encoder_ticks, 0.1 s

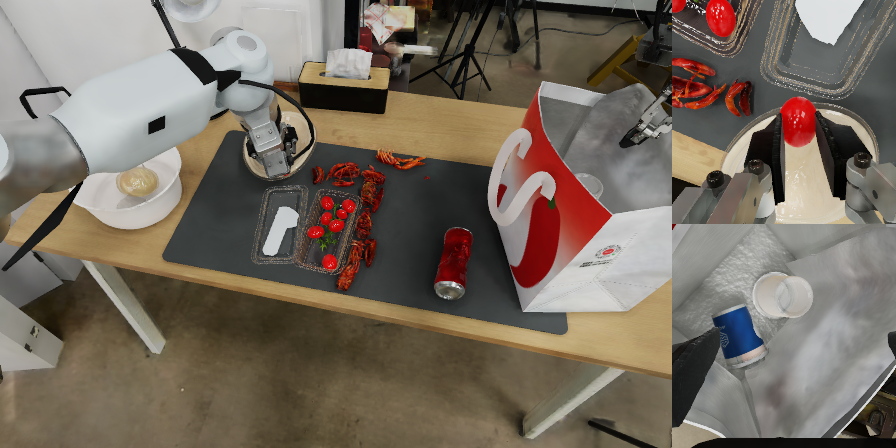R joints 70 68 -129 38 70 -26 -74, 702 -359 337, 33 4 -94, 81 -52 26, 98. L joints -46 -64 90 -57 -2 -28 60, 712 204 121, 31 -3 -95, -48 86 -18, 19. Camera 136 -28 753, 58 12 -80, 20 -98 0
2843,2818,585,2484,2844,1756,1200,98,1528,1321,3071,1395,2026,1725,2726,19

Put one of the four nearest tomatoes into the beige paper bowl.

2843,2818,585,2484,2844,1756,1200,98,1557,1303,3064,1474,2016,1754,2705,16
